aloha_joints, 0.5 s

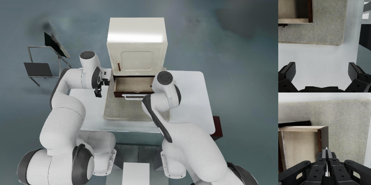R joints 11 -51 17 -163 8 131 63, 328 -106 304, 32 0 -95, -95 -3 -32, 2. L joints 1 -40 0 -153 1 113 44, 333 255 299, 0 2 -100, -100 -2 0, 85. Camera -169 -2 1163, 50 1 -87, 3 -100 1
[0.014, -0.696, -0.008, -2.673, 0.014, 1.972, 0.772, 1.00, 0.190, -0.892, 0.302, -2.848, 0.137, 2.286, 1.099, 0.02]

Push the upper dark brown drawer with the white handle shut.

[0.014, -0.696, -0.008, -2.673, 0.014, 1.972, 0.772, 1.00, 0.224, -0.878, 0.466, -2.854, 0.166, 2.439, 1.250, 0.01]
